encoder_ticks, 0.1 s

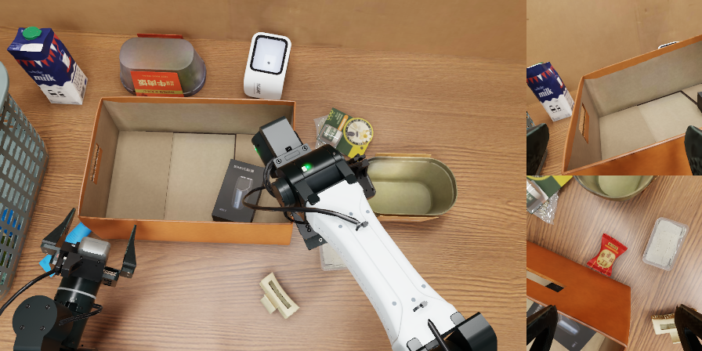R joints 32 96 85 -73 15 96, 298 -117 184, 21 -18 -96, -89 -44 -11, 86. L joints 2 1 1 -5 9 19, 242 230 189, 99 -13 -10, -15 -95 -28, 94. Camera 64 -44 923, 36 2 -93, 6 -100 0
2417,3144,3011,1217,2222,3140,86,2067,2063,2055,1993,2148,2264,94

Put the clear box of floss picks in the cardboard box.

2376,3099,2898,1262,2210,3188,86,2067,2063,2055,1993,2148,2264,94
